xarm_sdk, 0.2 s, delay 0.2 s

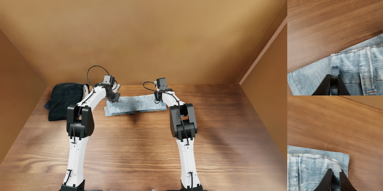R 611 -175 56, 64 -6 -77, 17 -96 22, 9. L 580 164 53, 41 -6 -91, -28 -96 -6, 9. Camera -41 -67 838, 64 2 -77, 1 -100 -3
right.set_servo_cartesian([611.4, -175.1, 56.1, 164.0, -37.0, 20.1])
right.set_gripper_position(81)
left.set_servo_cartesian([580.3, 163.8, 53.1, -175.9, -24.2, -17.9])
left.set_gripper_position(79)

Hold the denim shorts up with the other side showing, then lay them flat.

right.set_servo_cartesian([610.8, -181.2, 33.5, 166.5, -35.1, 18.8])
right.set_gripper_position(0)
left.set_servo_cartesian([577.6, 165.2, 38.2, -178.7, -22.7, -16.2])
left.set_gripper_position(0)
